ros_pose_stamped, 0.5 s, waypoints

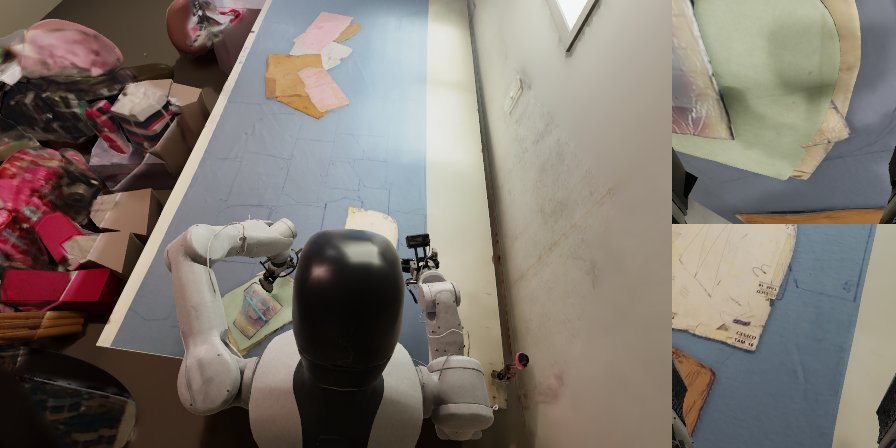R 462 -240 173, 83 12 -55, 17 -99 3, 120. L 410 227 50, -14 11 -98, 76 -62 -18, 120. Camera -111 -5 1241, 54 3 -84, 4 -100 0
right_pose: {position: {x: 0.4622, y: -0.2404, z: 0.1733}, orientation: {x: -0.876, y: -0.081, z: -0.475, w: 0.025}}
right_gripper: {position: 0.1202}
left_pose: {position: {x: 0.4105, y: 0.2266, z: 0.0495}, orientation: {x: -0.900, y: -0.427, z: 0.041, w: 0.078}}
left_gripper: {position: 0.1202}

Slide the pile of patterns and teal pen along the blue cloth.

left_pose: {position: {x: 0.4094, y: 0.2280, z: 0.0447}, orientation: {x: -0.898, y: -0.429, z: 0.040, w: 0.087}}
